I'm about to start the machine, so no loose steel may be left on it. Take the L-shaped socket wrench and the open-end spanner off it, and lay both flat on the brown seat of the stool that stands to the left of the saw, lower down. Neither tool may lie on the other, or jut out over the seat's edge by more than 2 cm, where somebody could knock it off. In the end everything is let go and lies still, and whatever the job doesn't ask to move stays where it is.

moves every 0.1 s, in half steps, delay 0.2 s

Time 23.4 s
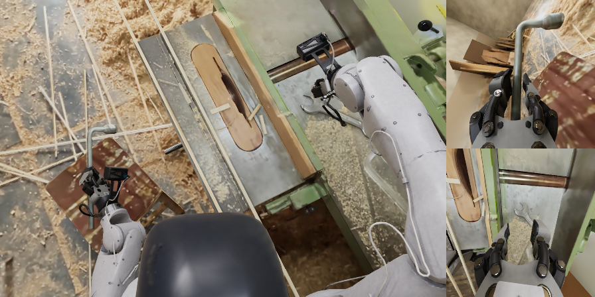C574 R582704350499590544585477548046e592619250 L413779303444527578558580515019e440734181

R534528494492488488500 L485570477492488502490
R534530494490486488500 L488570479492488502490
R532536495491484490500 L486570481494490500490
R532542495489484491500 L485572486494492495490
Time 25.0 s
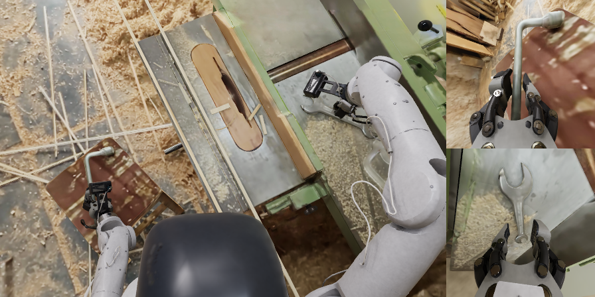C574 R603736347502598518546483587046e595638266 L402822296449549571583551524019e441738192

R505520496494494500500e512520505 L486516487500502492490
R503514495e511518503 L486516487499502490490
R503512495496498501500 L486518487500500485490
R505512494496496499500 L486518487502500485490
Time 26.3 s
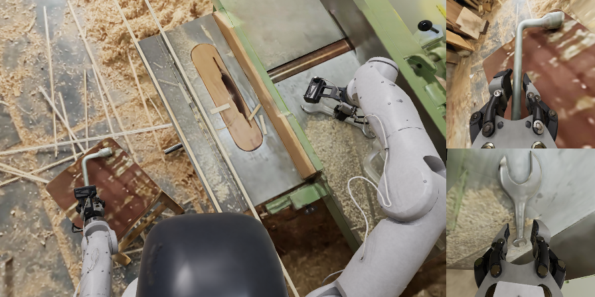C574 R605741347502599513541487591046e596643268 L398827295461555574592531526019e437738192

L498506492
L498504494
hold
hold
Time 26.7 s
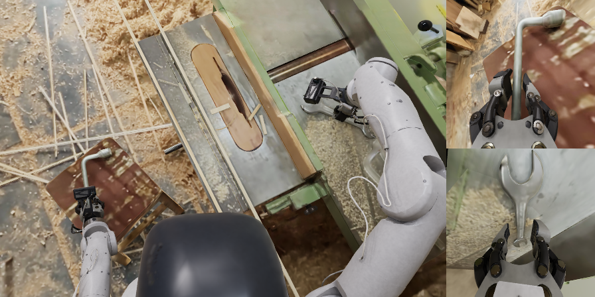C574 R605741346502599513540488591046e596644268 L398827294461555574592531525019e436737191

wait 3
R502504501 L498506501504500491490
R503508503498500501500 L496510501505500482490
R503510503 L494508502506500484490
R499510502496500501500 L493506504506500484490
R497512503494500502500 L493508506507500481490
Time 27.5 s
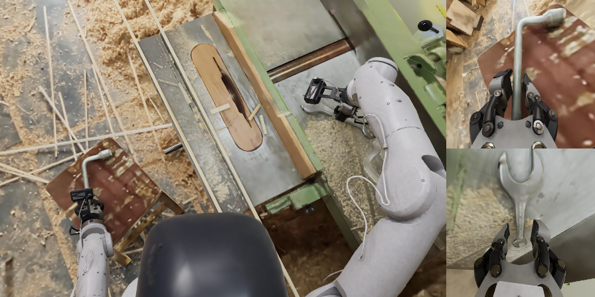C574 R605743347502599512541488591046e596645269 L398830293466558574594522526019e435737192

R499510502 L492506507508500485490
R501510502497500503500 L492504509508500485490
R499510502 L492504509507500481490
R499510502497500503500 L493502510508500483490
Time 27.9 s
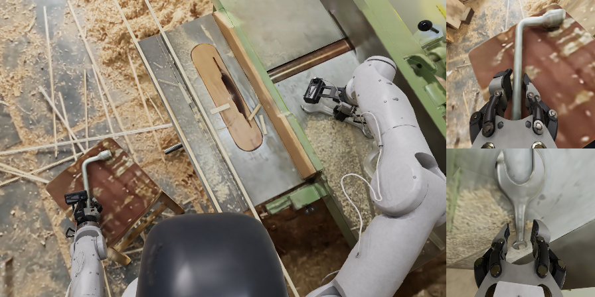C574 R605745347501600509541492591046e595648271 L397833292474559577596508526019e433737193

R498512501 L493500510506500492490
R499512504496500501500 L496500509
R499510502 L498498509
R499504502e507514502 L500500508
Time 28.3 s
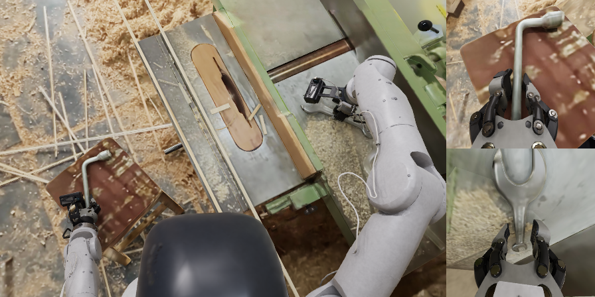C574 R606747347499600507541494591046e595651272 L396834292479559578597500526019e432738195

Re510508497 L500502508
L500502508
L500502508
L502504506
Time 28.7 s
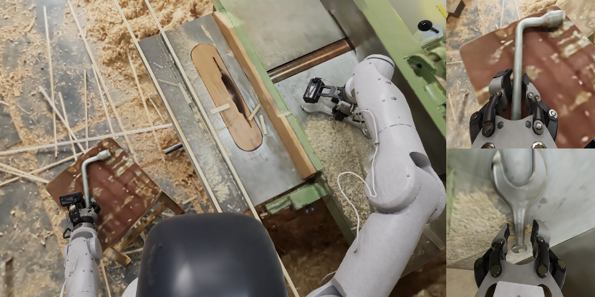C574 R605748348499600506541495591046e596653272 L396835292479559578597500526019e431738196

L504506505
L505510503
L506512500
L500500500500500500490
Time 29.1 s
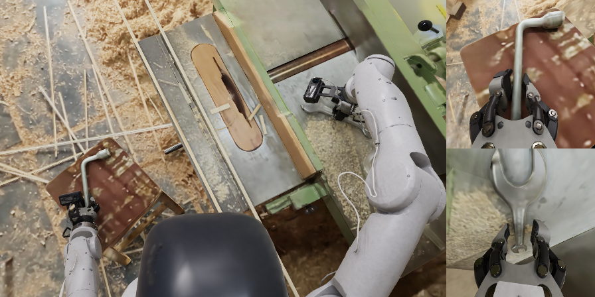C574 R606747348499600506541494591046e596653272 L395835294478557579597501526019e431738197

L500500500
hold
hold
hold
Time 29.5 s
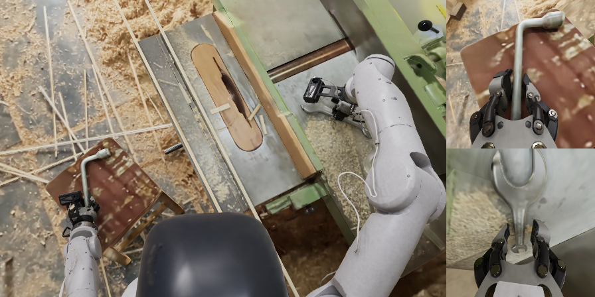C574 R605747348499600506541495591046e596653272 L395835294478557579597501526019e431738197

R500502500 L502500499500500500520
R500506500 L502500499500500500520
R500508500 L502500499500500500517
R500506500
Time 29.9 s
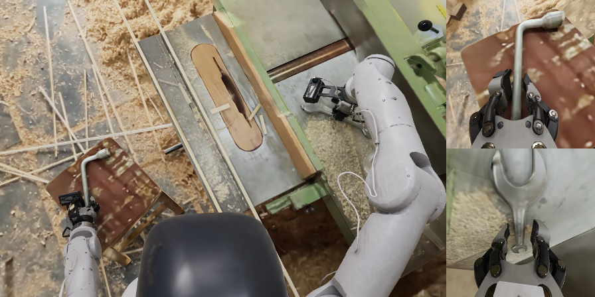C574 R606748348499600506541495591046e596653272 L395835294478557579597501526034e431738197

R501506502
R499506502
R499508502
R499506504
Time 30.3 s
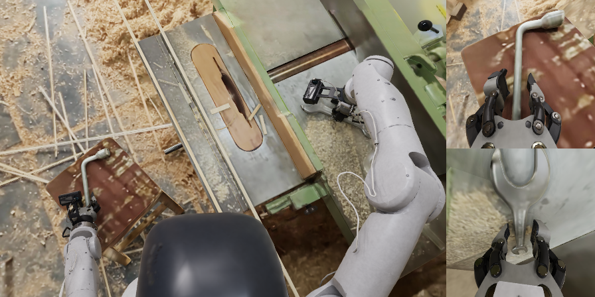C574 R606749347499600506541495591046e596654273 L395835294478557579597501526037e431738197

R499508502
R500500500
hold
hold
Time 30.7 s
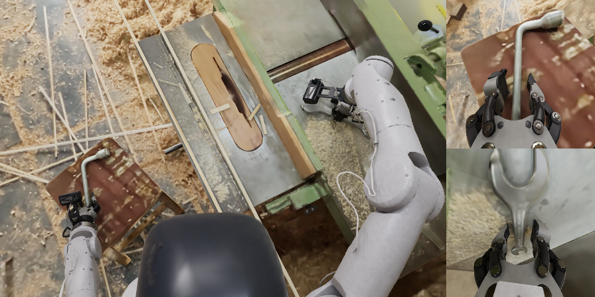C574 R606749348499600506541495591047e596654273 L395835294478557579596501526037e431738197

hold
hold
R501498502
R501498502500500500460
R501498502500500500460
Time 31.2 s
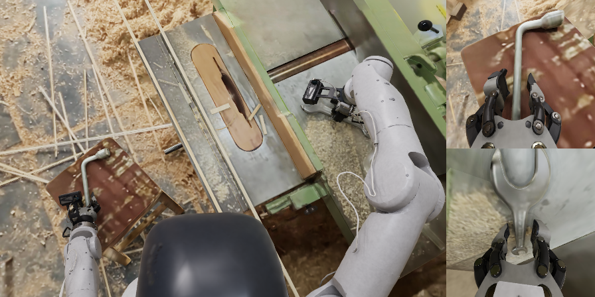C574 R605749347499600506541495591041e596654273 L395835294478557579596501526037e431738197

R501500502500500500466
R500500500500500500475
R498500501500500500475
R498500501500500500475
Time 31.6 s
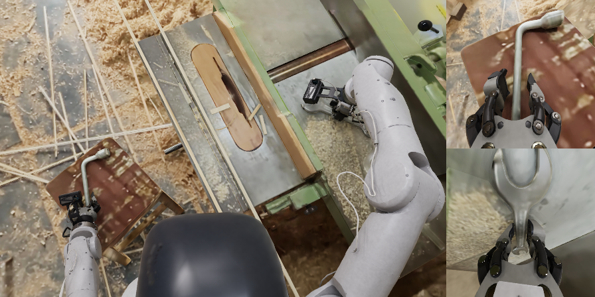C574 R606749348499600506541495591026e596654273 L395835294478557579597501526037e431738197

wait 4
R500486500 L500474500501500502511
R500472500 L500448500503502503511
R497460503506506500490 L501430504506504505522
R493456506511512501490 L503428503506504507516
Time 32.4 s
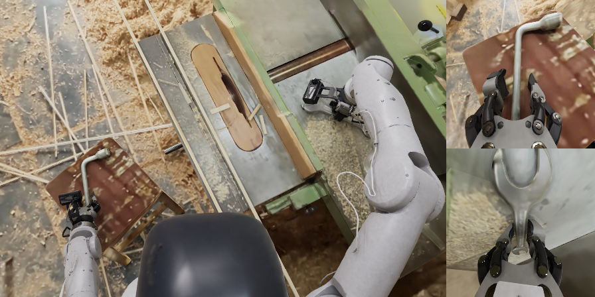C574 R606748347499600506541495591026e596652272 L396830294478556580597502525046e432737193

R493456506513514502490 L506424507506504507510
R499466504509510502490 L503448503
R493444506515518502490 L510434512507504508500
R488418510523528502490 L522412519510506514500
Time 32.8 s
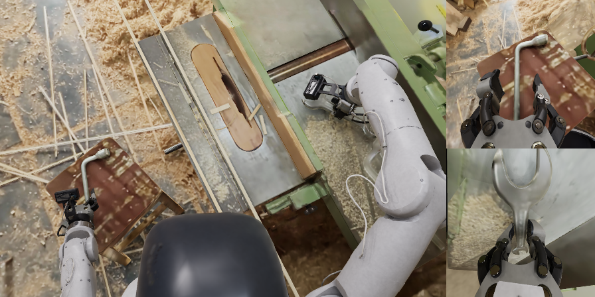C574 R604741347499599511548491587026e598645268 L397816295478553582597504523062e433735184

R482398509526530503490e531436441 L536398529515510514500
R481400508526530503490e529446442 L538402531513512517500
R469404509526530509490 L541398532514512519500
R465402510524530510490 L544394535516514518500
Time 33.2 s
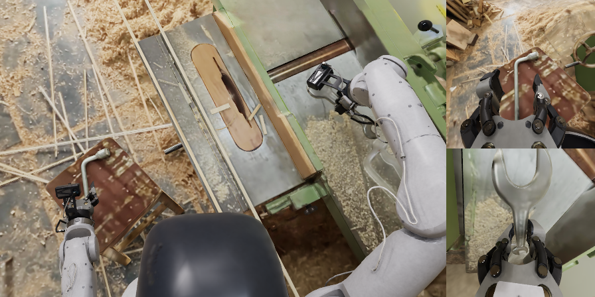C574 R601726348503596526566479572026e601635260 L402798300478544587597514518062e434732178

R456408513523528514490 L544392535516514518500
R446414514522526519490 L542392536516514518500
R443432512516522518490 L536406531515512516500
R449446511511516518490 L528424525512508513500
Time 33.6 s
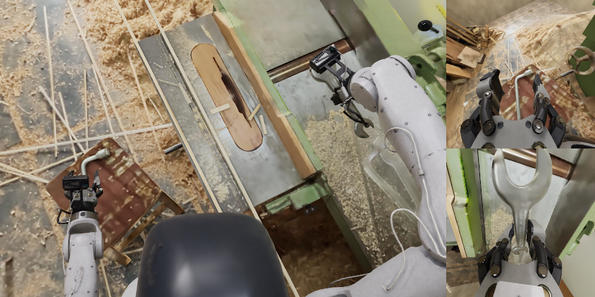C574 R592710350500592540582477553026e603628252 L411776307481531593596526511062e434731175

R449454511509514518490 L525434522510508512500
R465464510508510512490 L519454515507506508500
R462466511506508515490 L517452516507506508500
R451466510508510519490 L523442520507508510500
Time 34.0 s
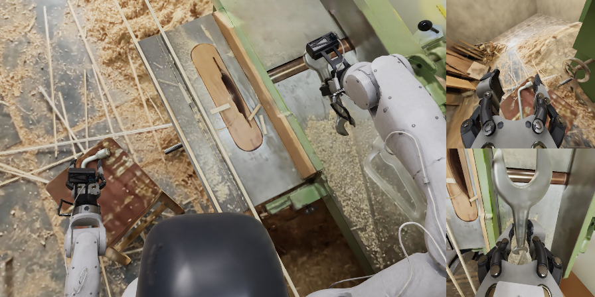C574 R583703351494589544589484543026e603625249 L416763312484523596594533508062e433730174

R459468510507508517490 L518450518507506508500
R457472510507508517490 L520450519509506508500
R450470513508512521490 L523440522510508512500
R455474511507508517490 L518446520509506510500
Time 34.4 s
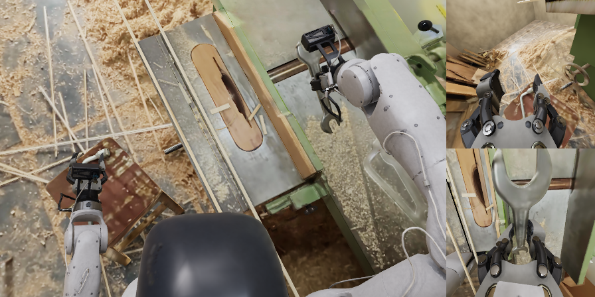C574 R575699352487587547593494536026e603625249 L419754315487518597592538506062e432730175

R455478511505508517490 L520448519507506508500
R445478512506512521490 L525442522507508510500
R455482509507508517490 L520448519509508510500
R455486509507506517490e509512504 L524452518509506510500
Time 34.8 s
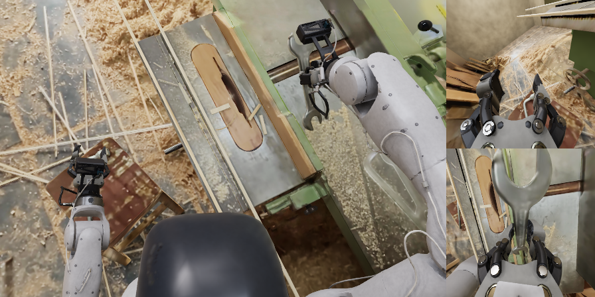C574 R564695354479583551596506529026e603626249 L424742319490512599589545504062e430731177

R447486511506510521490 L533444522510508512500
R454486507505508517490 L528452517509506508500
R454490507505508517490 L530456516507506508500
R443490512506512521490 L540452522507508510500
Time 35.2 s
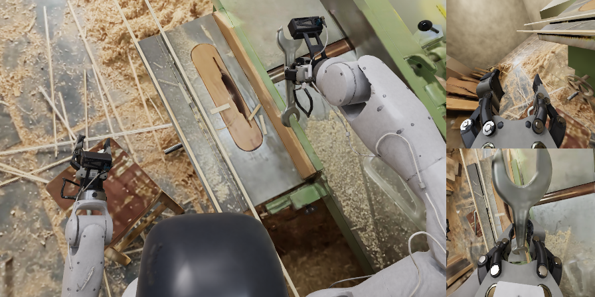C574 R555694355473579555596517524026e604627251 L429733322494506600586550503062e428732180

R454492507504506515490 L535456519509508508500
R452494508504506515490 L537462518509506508500
R443494512506512521490 L547458520510506512500
R432496509507512523490 L557448523512508511500
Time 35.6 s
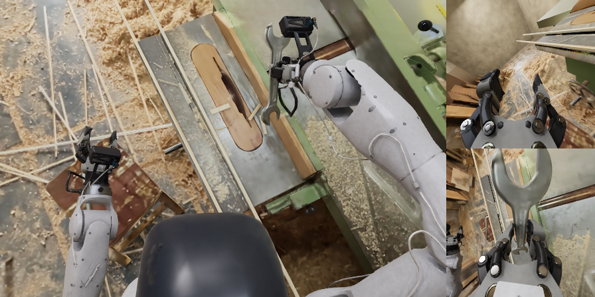C574 R545693357467574559594528518026e603629253 L435726325497501600583556502062e428734184

R434498509507510523490 L557448523510510512500
R432498509507510523490 L557448523510510512500
R434498509507510523490 L554448522512508511500
R431498508507510523490 L556452521512508513500
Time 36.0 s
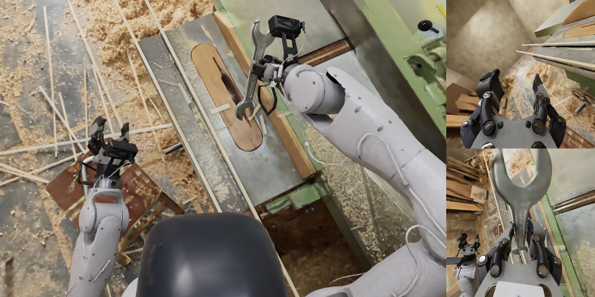C574 R532694359461565565590543511026e603632256 L446716329503494600578562501062e428736191

R432498509505512524490 L559454522510510514500
R432500509505510524490 L557458523510510512500
R432498509507510523490 L560462520510508512500
R428498509507510525490 L567470516510508512500
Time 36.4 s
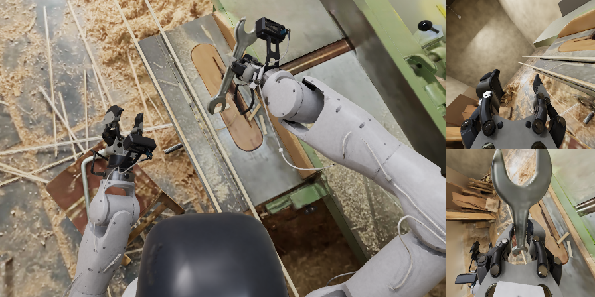C574 R519695361457556571582557505026e600637262 L458707333510487599572569502062e428738199

R427494507507508525490 L567474514509508510500
R437496506506508521490 L565484510507508510500
R443494506506508519490 L571490508507506508500
R446492507506506519490 L575494507507506508500
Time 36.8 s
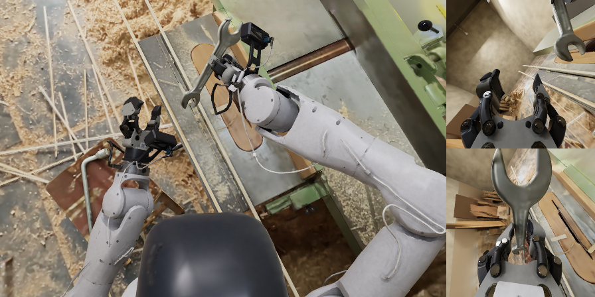C574 R507696362456547576573568500026e596641267 L471702336516482597566575503062e430739206

R458488506506504515490 L575496514504506507500
R473488506505504511490 L572498519504504505500
R485486504504502507490 L561498536
R491484505 L546500549
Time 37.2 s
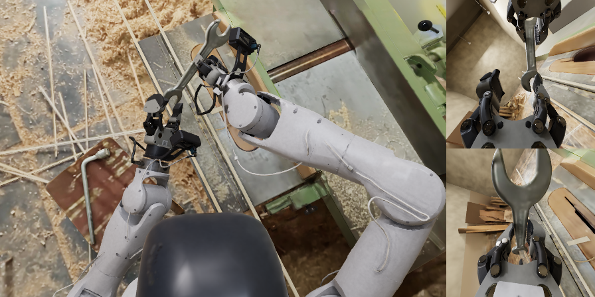C574 R500697363455542579567575498026e592645271 L485701338520479596563578504062e435739213

R495482506 L524496539
R498482507 L510496535
R497484505 L502498537
R497484505 L498498536
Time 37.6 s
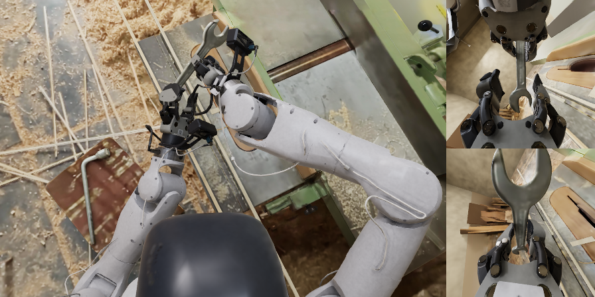C574 R499697363455542579566575498026e591645271 L492701346521479596563578503062e440739221

R499488504 L498496530
R501492504 L498498523
R501494502 L499498519
R501494502 L499498517
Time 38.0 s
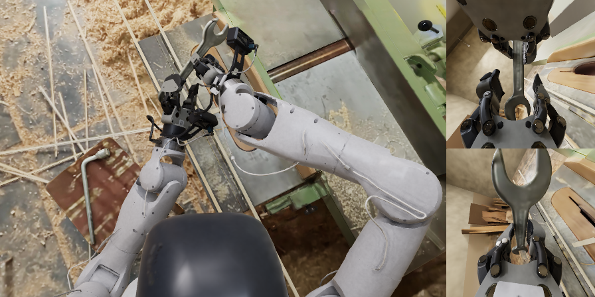C574 R499696363454541579565576499026e591645271 L492701351521479596563578503062e441738225

R500496500 L497498518
L497498520
L499498517
L499496511502500499460
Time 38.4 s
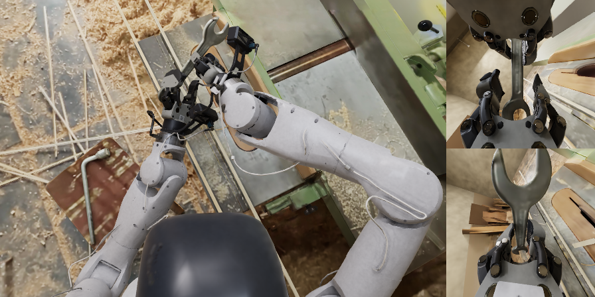C574 R499695363454540579565576499026e591645271 L491701354521480596562578503062e442737228

L497498505500500500460
L497500503500500500460
L499498502500500500468
L501500502501500502476
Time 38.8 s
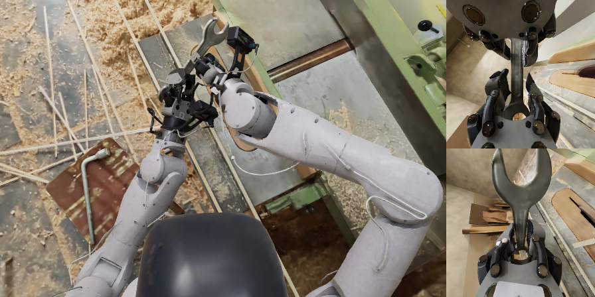C574 R499695363454540579565576499026e591645271 L491700355521479596563578503025e442737229

L501500502501500502476
L501500502500500500476
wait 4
R498500501500500500523
R498500501500500500523
R500502500500500500519
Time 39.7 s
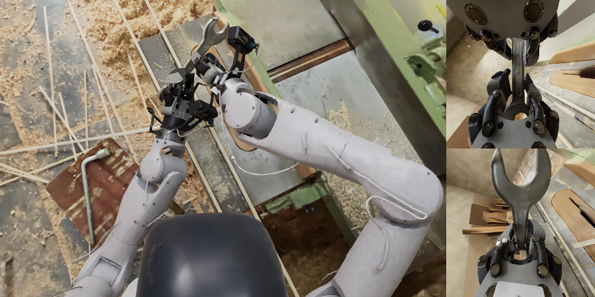C574 R499695363454540580565576499029e591645271 L491700356521479596562578504025e442737229

R504508501 L499490498
R504508501 L499490498
R502506499 L499492498
R502506499 L499494498
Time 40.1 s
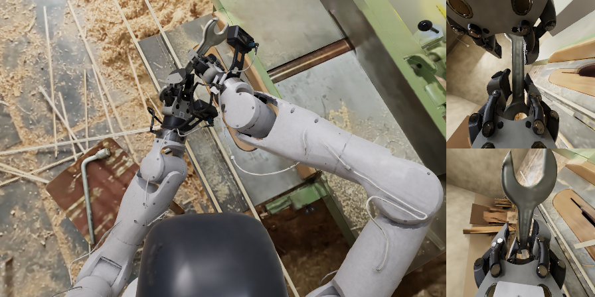C574 R499694363454539580565576500048e591645271 L491701356521480596562578503025e442737229

R516494489
R530480481
R545460476 L491504496
R553454474 L481508493498500499490
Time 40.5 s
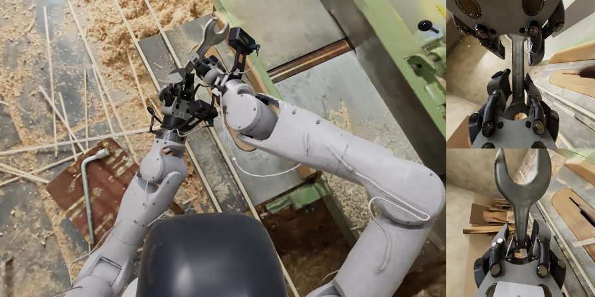C574 R501693361454539580565576500048e594644269 L491701356521479596563578503025e442737229

R549454475 L477510492
R546456478 L460516485495498497490
R544458479 L445524474492498494490
R539462482 L441526476492496494490
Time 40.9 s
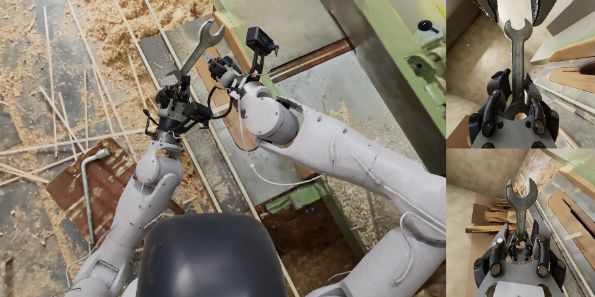C574 R510684356454539579565576500048e602640263 L487702354520480596564577502025e439738225

R530470487 L440526474492496494490
R522476489 L438526472490496493490
R521480492 L433528472488496493490
R517486493 L435528471488496493490
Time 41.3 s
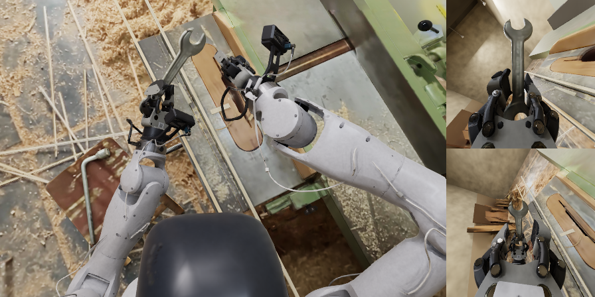C574 R515678353454539580565576500048e608639257 L475707348517486597568573499025e434739217

R513490496 L433528472490496493490
R509494495 L436528473490496493490
R506496498 L436528473490496493490
L435528471487496491490
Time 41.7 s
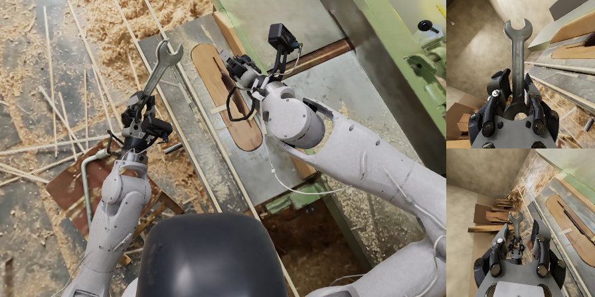C574 R517675353454539580564576500048e609638255 L462712343514492599572569495025e430738208

L435526471487494491490
L435528471490494493490
L437530470488496493490
L435534469487496491490
